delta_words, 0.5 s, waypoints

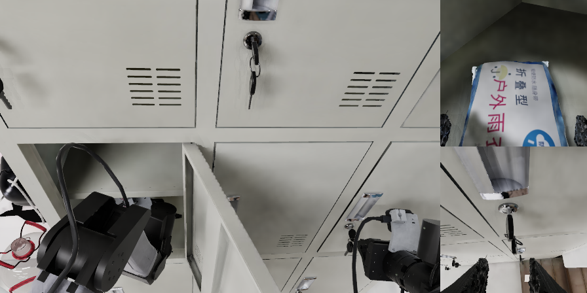R 348 589 289, -6 70 71, 100 9 -1, 32. L -185 739 449, -50 37 78, 85 3 53, 93. Camera 767, 5 73 69, 100 -7 0

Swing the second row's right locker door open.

R left 3 down 23 away 25 tipaway 0 close 1 L left 2 down 4 away 8 tipaway 0 open 1
